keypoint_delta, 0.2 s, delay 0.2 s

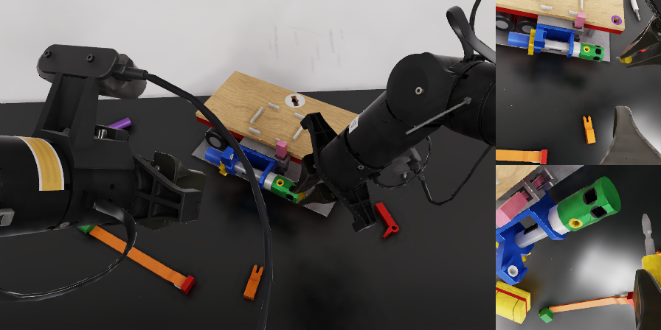R 62 439 300, -42 90 14, 38 31 -87, 10. L -71 291 216, 49 70 52, 85 -25 -46, 32. Camera 567, -2 78 62, 100 3 0

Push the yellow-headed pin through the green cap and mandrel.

R476488526469486462458475477 L500500500504499498496501502
